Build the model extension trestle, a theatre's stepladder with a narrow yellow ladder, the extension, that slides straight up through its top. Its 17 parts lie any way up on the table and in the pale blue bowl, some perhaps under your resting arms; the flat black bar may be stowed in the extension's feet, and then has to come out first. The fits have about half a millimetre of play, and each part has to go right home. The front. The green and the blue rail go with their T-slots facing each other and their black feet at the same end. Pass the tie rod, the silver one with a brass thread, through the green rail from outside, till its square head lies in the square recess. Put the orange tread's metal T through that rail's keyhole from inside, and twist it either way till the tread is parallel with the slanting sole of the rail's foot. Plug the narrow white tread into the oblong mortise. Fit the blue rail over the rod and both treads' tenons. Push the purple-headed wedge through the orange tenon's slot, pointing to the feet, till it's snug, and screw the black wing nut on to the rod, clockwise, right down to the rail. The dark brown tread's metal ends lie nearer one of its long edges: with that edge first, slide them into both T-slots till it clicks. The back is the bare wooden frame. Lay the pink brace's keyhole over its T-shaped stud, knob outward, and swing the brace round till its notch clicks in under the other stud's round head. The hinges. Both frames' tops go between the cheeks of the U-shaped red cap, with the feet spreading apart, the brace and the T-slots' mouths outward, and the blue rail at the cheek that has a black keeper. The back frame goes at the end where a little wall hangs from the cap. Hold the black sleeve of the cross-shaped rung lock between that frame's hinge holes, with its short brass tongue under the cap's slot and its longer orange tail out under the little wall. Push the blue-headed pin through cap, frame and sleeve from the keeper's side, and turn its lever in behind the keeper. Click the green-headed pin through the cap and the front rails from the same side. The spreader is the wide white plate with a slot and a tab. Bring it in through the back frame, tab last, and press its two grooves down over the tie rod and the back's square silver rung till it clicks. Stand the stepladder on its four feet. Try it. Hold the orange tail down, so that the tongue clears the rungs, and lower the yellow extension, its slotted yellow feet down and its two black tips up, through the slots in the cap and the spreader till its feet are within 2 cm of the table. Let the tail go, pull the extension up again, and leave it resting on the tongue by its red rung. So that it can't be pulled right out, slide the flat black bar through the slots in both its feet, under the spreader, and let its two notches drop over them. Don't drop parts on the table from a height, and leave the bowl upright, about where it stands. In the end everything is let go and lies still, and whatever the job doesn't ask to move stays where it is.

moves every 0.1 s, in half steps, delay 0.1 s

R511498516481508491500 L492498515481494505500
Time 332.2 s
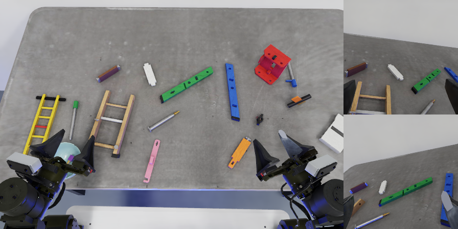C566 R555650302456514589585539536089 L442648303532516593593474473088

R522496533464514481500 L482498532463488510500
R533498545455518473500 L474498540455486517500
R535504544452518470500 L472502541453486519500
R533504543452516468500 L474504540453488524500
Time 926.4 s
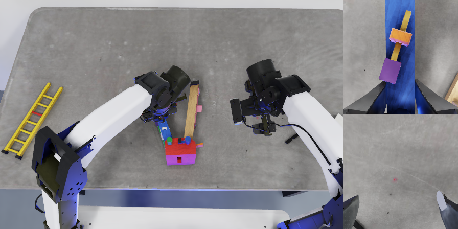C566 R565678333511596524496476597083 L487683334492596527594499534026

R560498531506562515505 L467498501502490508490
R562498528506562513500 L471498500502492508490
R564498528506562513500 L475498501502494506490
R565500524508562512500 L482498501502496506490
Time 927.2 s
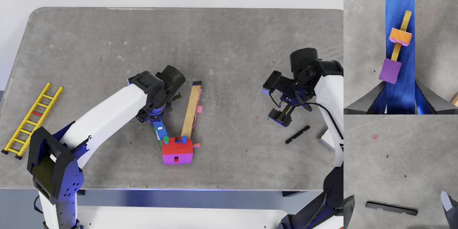C566 R589681336512599511568484571087 L484683334490596526592499538026

R569502516508562508500 L488498501
R571502516508562506500 L488498501
R573502515506562507500 L488498501
R574502511506562507500 L488498501
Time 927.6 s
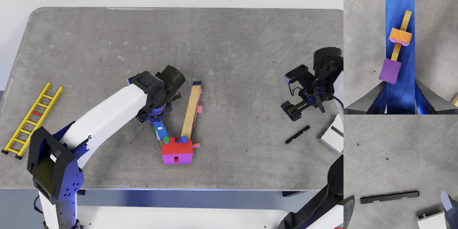C566 R603683336509599505593490536087 L483683334489596526592500538026

R572504507508564506500 L490500501
R574506504507564504500 L492500500
R576506506507562504500 L496500499
R578506503505562503500 L496500499
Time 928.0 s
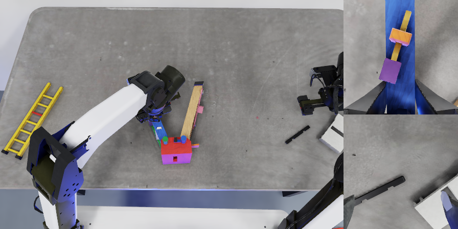C566 R616685334505600501600495497087 L483683334488596527592501538026

R577508499505562503500 L496502501
R578510495505562503500 L496502501
R579512495504562501500
R581516492504562501500
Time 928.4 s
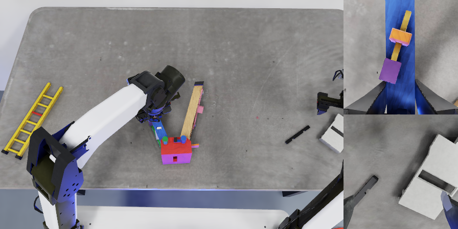C566 R627688331501600499593498463087 L483683334488596527592501539026

R580520490504562501500
R568528491504552499500
R557534497503542497500
R536522509505524495500
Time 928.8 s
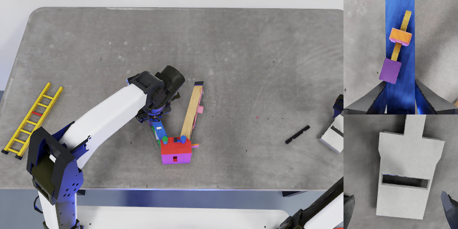C566 R638693327497600497576500435087 L483683334488596527592501539026

R525506514506510492500
R517496516506502492500
R514496515506502492500
R514496515506502492500
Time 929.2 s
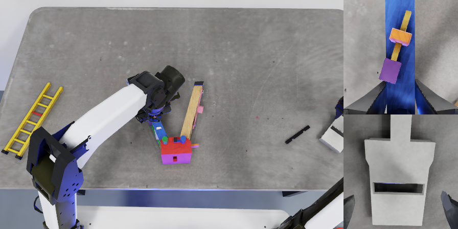C566 R639695327496600497573501432087 L482683334488596527592501539026

R516496514506500492500
R516496514506500492500
R516496514506500492500
R516496514504500493500
R516496512504500493500
R516496512504500491500
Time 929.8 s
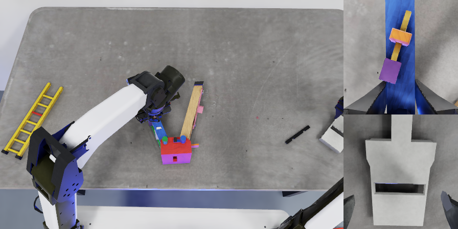C566 R639695327496600497573501431087 L482683334488596527592501539026

R516496512504500493500
R516496512504500493500
R516496512504500491500
R516498512506500490500
R516498512506500490500
R516496514506500492500
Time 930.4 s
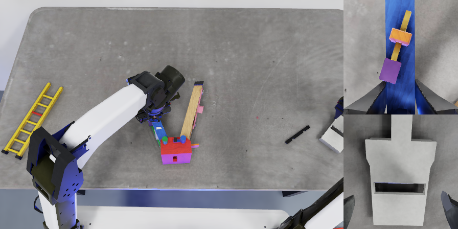C566 R638695327496600497573501431087 L482683334488596527592501539026

R518494514506500492500
R516494514504500491500
R518494514504500491500
R516494514504500491500
R516496512504500493500
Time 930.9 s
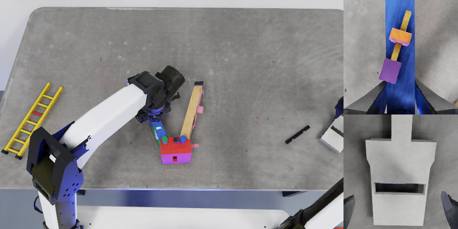C566 R639695327496600497573501431087 L482683334488596527592501538026

R516496512504500493500
R516496512504500491500
R516498512504500491500
R516498512504500493500
R516498514504500493500
R516498512504500491500
R516498512504500491500
R516496512504500491500
R516496514506500490500
R516496514506500490500
R516496514506500492500
R516494514504500493500
R516494514504500491500
